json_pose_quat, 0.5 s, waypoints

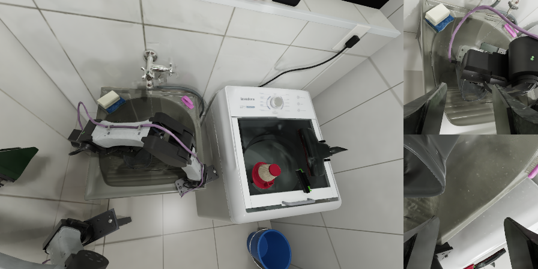R 249 -59 99, 37 -48 -79, 66 -46 59, 72. L 214 207 330, 76 -60 -25, -46 -77 45, 50. Camera -50 -39 783, 29 -36 -89, -43 -88 22
{"right": {"position": [0.249, -0.059, 0.099], "rotation": [0.313, 0.853, 0.412, 0.066], "gripper": 0.072}, "left": {"position": [0.214, 0.207, 0.330], "rotation": [0.334, 0.787, -0.073, 0.513], "gripper": 0.050}}

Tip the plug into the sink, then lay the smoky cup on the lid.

{"right": {"position": [0.242, -0.030, 0.077], "rotation": [0.310, 0.823, 0.476, 0.001]}, "left": {"gripper": 0.051}}
